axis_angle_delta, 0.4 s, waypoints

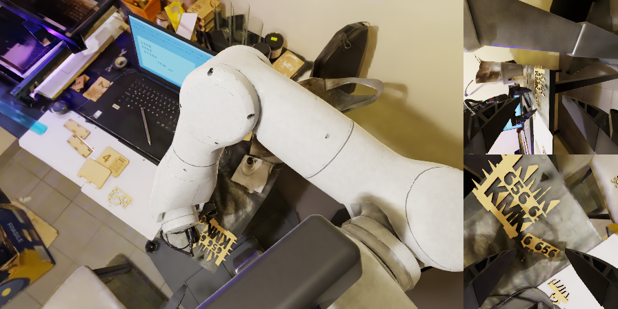R 247 59 27, 0 0 -100, 31 95 0, 88. L 86 193 66, 32 -84 -43, -16 40 -90, 88. Camera 113 7 848, 26 -19 -95, -59 -81 0

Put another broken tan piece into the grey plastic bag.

right position: 0.1 0.1 -1.5; rotation: 0.90 -0.43 0.03 0.1; gripper: 9.0
left position: 0.0 0.0 0.0; rotation: -0.41 0.72 0.56 0.1; gripper: 8.8
